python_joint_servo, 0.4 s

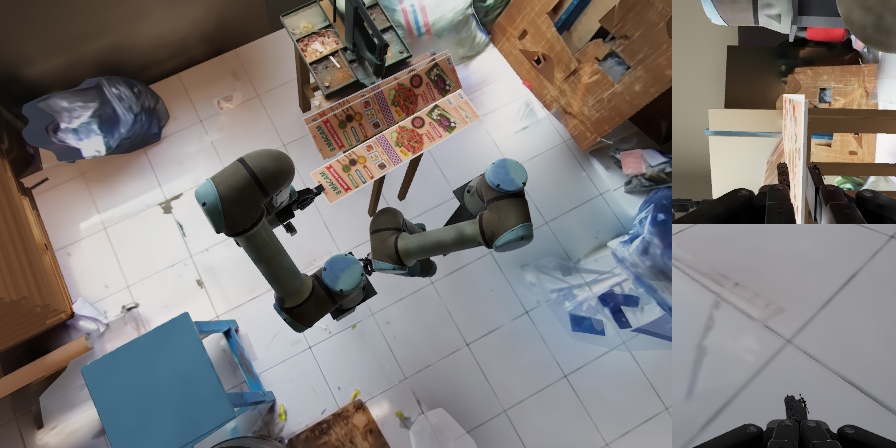R joints 154 38 78 -243 -108 -157, 126 92 52, 53 37 -77, 57 -82 0, 0. L joints 96 -52 132 -79 -174 92, 309 179 663, 0 -100 0, 0 0 -100, 16. Camera -208 429 2247, 24 -14 -96, -52 -86 0
right.servo_j([2.681, 0.669, 1.360, -4.241, -1.877, -2.737])
right.gripper.move(0.000)
left.servo_j([1.679, -0.906, 2.306, -1.372, -3.041, 1.610])
left.gripper.move(0.016)

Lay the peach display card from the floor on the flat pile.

left.servo_j([1.733, -0.904, 2.284, -1.369, -2.988, 1.599])
